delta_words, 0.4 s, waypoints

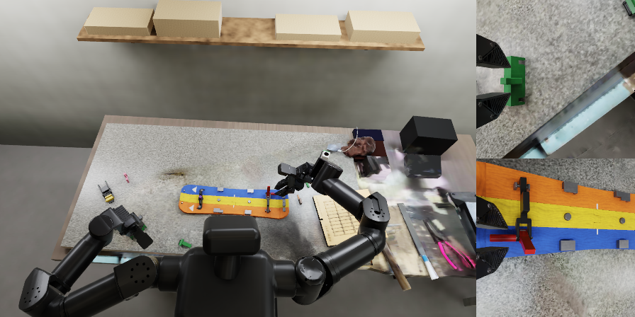R 193 1275 610, -49 87 3, 7 0 100, 23. L -460 1265 416, -16 97 16, -69 1 -72, 32. Camera 1344, 0 85 53, 100 0 0

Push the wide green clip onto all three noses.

R right 0 open 1 L left 5 down 36 away 4 close 5
